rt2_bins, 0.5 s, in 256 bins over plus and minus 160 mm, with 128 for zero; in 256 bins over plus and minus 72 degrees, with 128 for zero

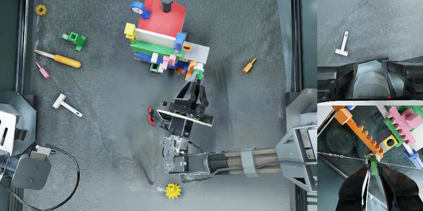R 114 -90 163, 97 -25 0, 20 76 61, 10. L -44 294 220, 0 -1 -100, -96 28 0, 37. Camera 2 -2 719, 8 1 -100, -1 -100 -1

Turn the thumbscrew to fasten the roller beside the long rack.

0 131 127 129 175 116 125 255 128 128 128 128 128 128 97
